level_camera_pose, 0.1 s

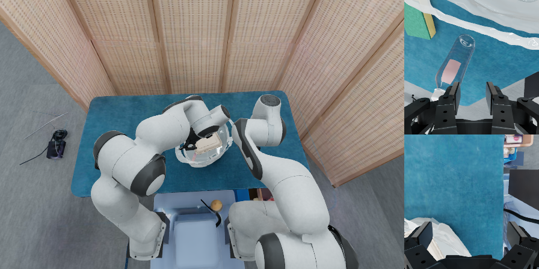R 247 913 455, 0 100 -5, 0 -5 -100, 85. L -99 1005 508, -65 75 -11, 48 29 -83, 31. Camera 1198, 1 87 49, 100 -2 0
R562728364500600495500495400085 L475751377435575489548529417031

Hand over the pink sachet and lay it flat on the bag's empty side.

L483752376460591487572523435031
